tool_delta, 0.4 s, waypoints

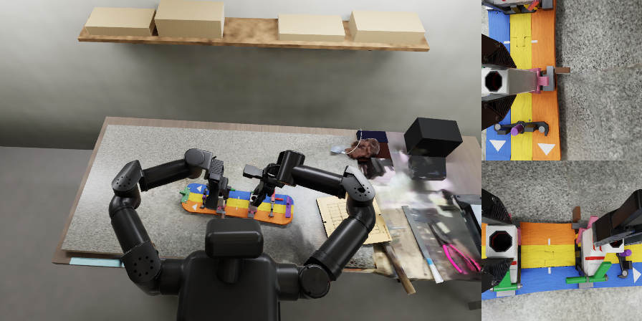R 61 1227 553, -36 93 -8, 15 14 98, 40. L -94 1226 571, 1 100 6, -99 0 16, 33. Camera 1344, 0 85 53, 100 0 0

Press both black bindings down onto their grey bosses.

R497498508501500500517 L502500508500501500522
